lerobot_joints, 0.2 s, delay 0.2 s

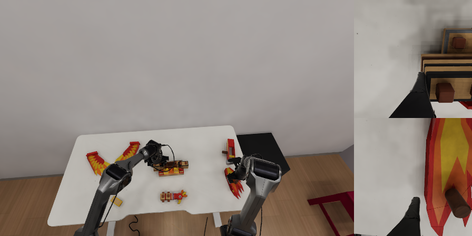R joints -24 111 -45 5 28 -37, 255 -415 82, -3 1 -100, 14 -99 -1, 77. L joints -34 140 -105 2 58 -38, 390 41 73, -1 0 -100, 2 -100 0, 63. Camera -61 -56 1073, 63 -4 -77, -8 -100 -1
{"right_j1.pos": -23.9, "right_j2.pos": 111.2, "right_j3.pos": -45.3, "right_j4.pos": 4.9, "right_j5.pos": 27.5, "right_j6.pos": -37.1, "right_grip.pos": 77, "left_j1.pos": -34.2, "left_j2.pos": 140.5, "left_j3.pos": -105.5, "left_j4.pos": 2.1, "left_j5.pos": 57.7, "left_j6.pos": -37.5, "left_grip.pos": 63}

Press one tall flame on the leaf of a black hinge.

{"right_j1.pos": -24.9, "right_j2.pos": 111.7, "right_j3.pos": -44.9, "right_j4.pos": 5.8, "right_j5.pos": 24.9, "right_j6.pos": -38.4, "right_grip.pos": 77, "left_j1.pos": -34.2, "left_j2.pos": 140.5, "left_j3.pos": -105.5, "left_j4.pos": 2.1, "left_j5.pos": 57.7, "left_j6.pos": -37.5, "left_grip.pos": 22}
